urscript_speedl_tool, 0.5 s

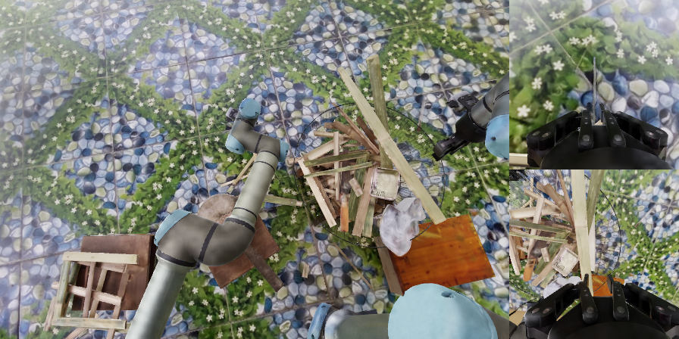R 538 720 246, 7 98 -17, 93 0 38, 42. L -50 1162 504, -12 98 15, 45 -8 89, 20. Camera 1180, 0 96 27, 100 0 0

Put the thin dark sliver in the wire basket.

speedl(in_tool([0.000, 0.000, 0.000, 0.00, 0.00, 0.00]), a=5) # right
rq_move(134) # right
speedl(in_tool([-0.001, 0.000, 0.000, -0.01, 0.01, -0.01]), a=5) # left
rq_move(255) # left
